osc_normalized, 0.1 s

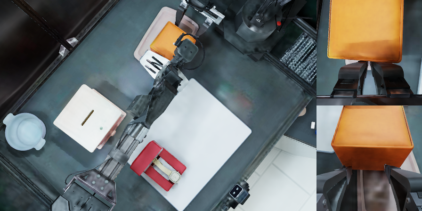R 148 -275 85, -8 79 -60, 99 10 0, 48. L 144 -156 81, 37 -43 -82, -93 -12 -35, 2. Camera 11 13 848, 7 -7 -100, -76 -65 0

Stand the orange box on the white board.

[-0.039, 0.020, 0.005, 0.000, 0.000, 0.000, -0.61, -0.039, 0.030, 0.006, 0.020, 0.001, 0.002, 0.93]
